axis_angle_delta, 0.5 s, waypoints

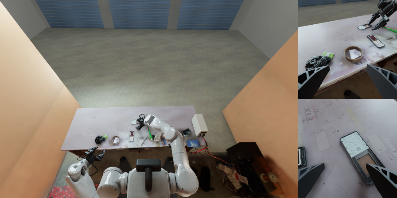R 553 107 27, 22 57 -79, 94 -35 0, 79. L 255 420 146, 76 -30 -58, -37 -93 0, 80. Camera -43 8 1246, 62 -1 -78, 0 -100 1

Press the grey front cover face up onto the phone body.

right position: 0.0 0.1 -0.8; rotation: 0.89 -0.20 0.40 0.2; gripper: 8.0
